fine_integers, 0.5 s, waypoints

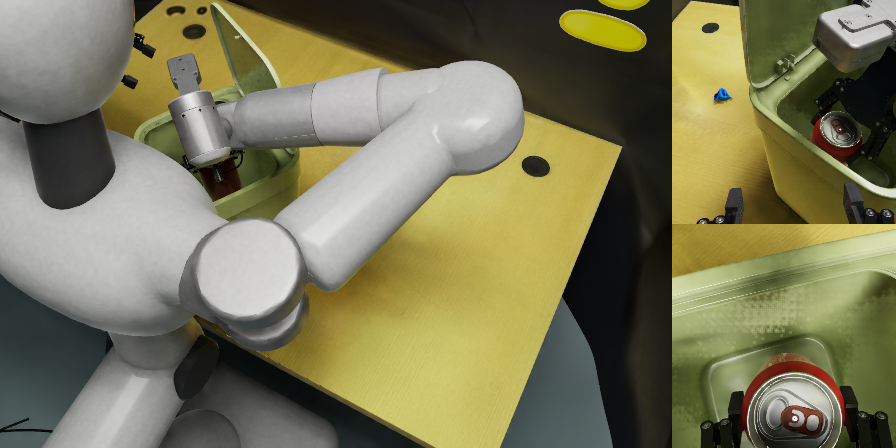R 281 78 219, 40 37 -84, 77 -63 9, 64. L 308 225 343, 26 -83 -50, -96 -29 0, 68. Camera -247 -454 1049, 51 28 -82, 49 -87 0
28149,7795,21903,-25768,-12553,-8154,6400,30777,22476,34284,18482,-13638,10723,6840

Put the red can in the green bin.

28371,7593,18020,-27745,-8259,-7367,5781,30765,22476,34269,18479,-13634,10728,7057
